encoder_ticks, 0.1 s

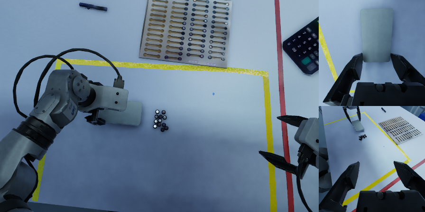R joints -14 -96 43 3 67 -18 48, 243 -230 131, 39 68 -62, 86 -51 -1, 79. L joints -64 50 -60 23 1 20 -71, 316 145 32, -3 -24 -97, -100 8 2, 62. Camera 159 2 691, 25 1 -97, 3 -100 -1
1886,956,2543,2083,2814,1841,2595,79,1320,2615,1367,2314,2054,2270,1236,62

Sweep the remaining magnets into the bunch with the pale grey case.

1886,956,2543,2083,2814,1841,2595,80,1349,2594,1380,2399,2038,2177,1265,21
